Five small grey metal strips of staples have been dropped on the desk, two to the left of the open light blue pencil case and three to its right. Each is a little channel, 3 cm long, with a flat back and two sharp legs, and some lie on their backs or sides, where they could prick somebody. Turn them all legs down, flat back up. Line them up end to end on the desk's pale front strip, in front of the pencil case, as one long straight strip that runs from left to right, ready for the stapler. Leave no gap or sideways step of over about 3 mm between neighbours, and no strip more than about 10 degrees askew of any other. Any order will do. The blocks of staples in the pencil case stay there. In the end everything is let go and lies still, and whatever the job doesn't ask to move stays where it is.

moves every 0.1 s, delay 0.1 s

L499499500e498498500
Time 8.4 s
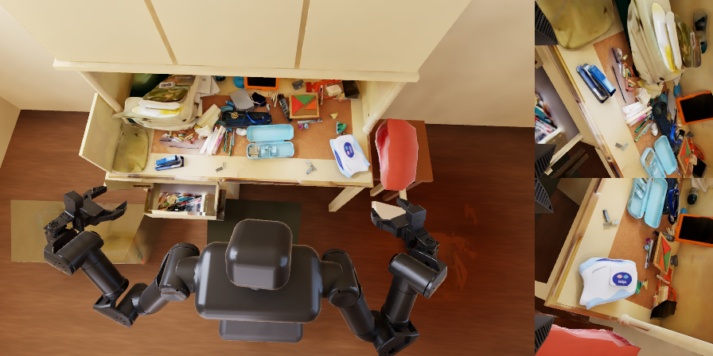C572 R605754309473558577593497536094e592758201 L363755317543558569584502446095e386761222

L496498501498500502500e494493499
L491496502496500505500e487486498
L488493503494500508500e482479498
L486491505492500509500e478472499
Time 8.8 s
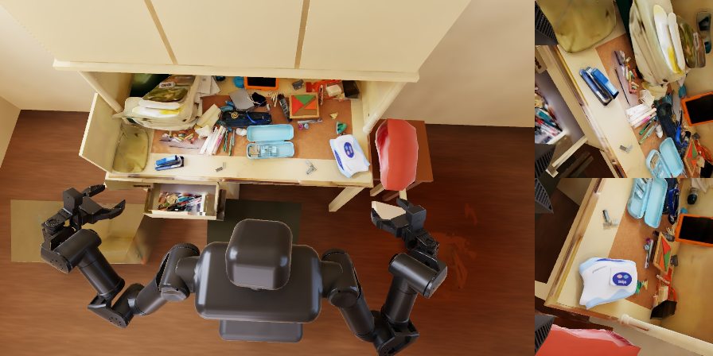C572 R605754309473558577593497536094e592758201 L361754318540562567584504446095e383757222

L485489508491501511500e474465502
L486488512490502513500e472460506
L490487518489503514500e472455512
L494487524488505515500e472451519
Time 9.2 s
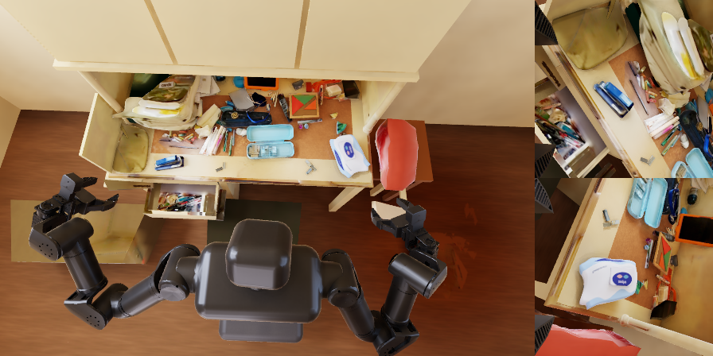C572 R605754309473558577593497536094e592758201 L356749323530576558581512443095e372743225

L499488530488506516500e475449527
L506492537488507516500e479449535
L516497542488509515500e484452543
L526504546488511515500e490456551
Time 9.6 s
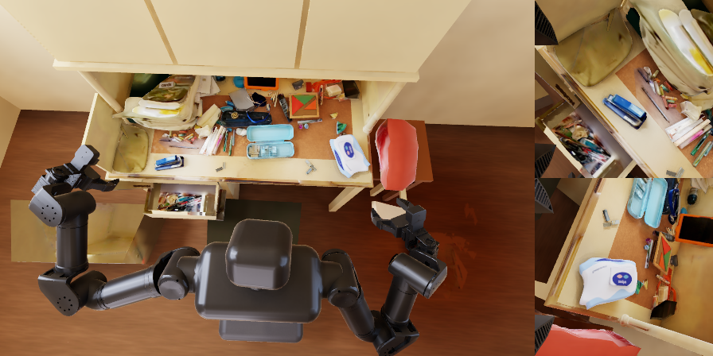C572 R605754309473558577593497536094e592758201 L358744337515589543571520433095e363723237

L535512548488512514500e496463557
L545521549489513512500e503471563
L554529547489514511500e510480565
L562538541489515509500e517489566
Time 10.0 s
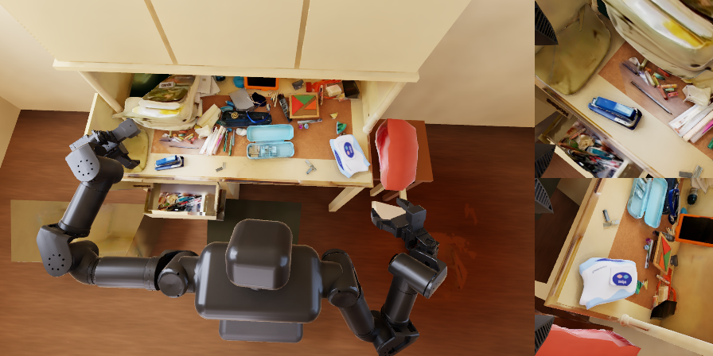C572 R605754309473558577593497536094e592758201 L375749357502596528553522418095e364709261

L569545536490515507500e522498564
L573549528491515505500e527506560
L577551519491515503500e531513555
L577552510491514502500e533518549
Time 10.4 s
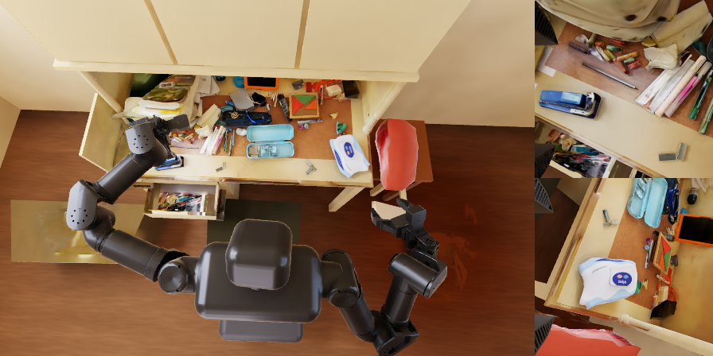C572 R605754309473558577593497536094e592758201 L404766370497599515532515406095e374708286

L574551503493513501500e534521542
L569547497493512500500e533523534
L563541492493510499500e531523528
L555535490495508498500e528521521
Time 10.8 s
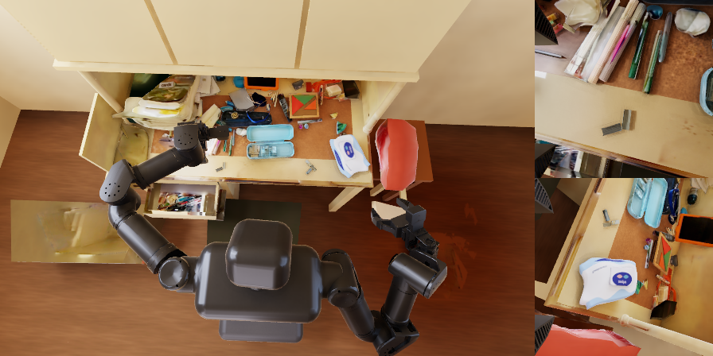C572 R605754309473558577593497536094e592758201 L434786370498600505513506401095e388715303

L544528490496506498500e522517515
L532520491497505499500e517513510
L518511495498503499500e510508505
L506505498e503503502
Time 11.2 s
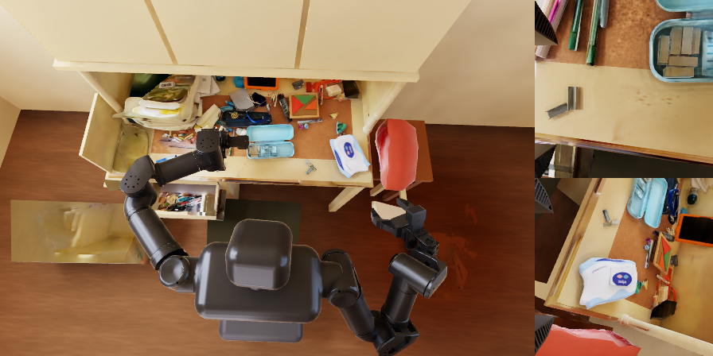C572 R605754309473558577593497536094e592758201 L451796365500600500504500400095e397722308

hold
hold
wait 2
R501500501e502499500
R504498503499498497500e507495501
